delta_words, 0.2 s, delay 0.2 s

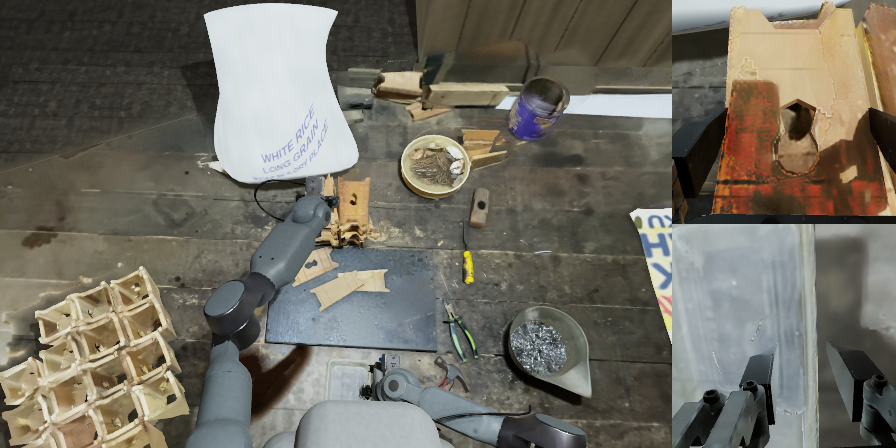R 74 1516 170, -23 97 5, 97 23 -6, 33. L -69 1329 741, 3 79 61, 100 0 -4, 85. Camera 1548, -1 90 44, 100 1 0

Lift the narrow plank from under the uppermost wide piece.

R right 5 up 16 tipaway 0 open 1 L left 4 away 2 tipaway 0 open 17
